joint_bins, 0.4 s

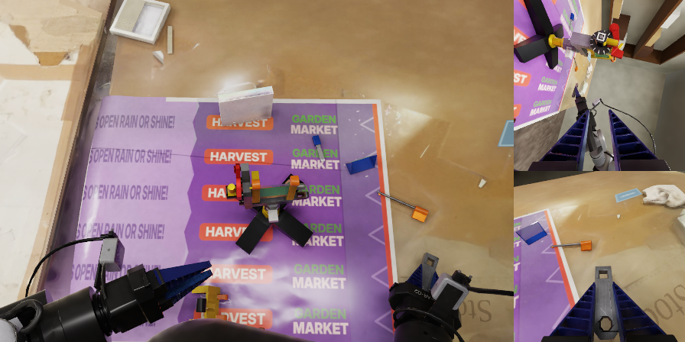R joints 10 -51 44 -124 42 59 6, 314 -301 45, 83 -20 -52, -25 -97 -3, 26. L joints 44 33 -5 -134 116 39 88, 213 91 209, 64 -75 -16, 27 2 96, 32. Camera 153 -4 862, 34 7 -94, 21 -98 0

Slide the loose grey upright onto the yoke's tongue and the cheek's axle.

89 142 109 100 25 184 95 0 128 128 128 128 128 128 128 80
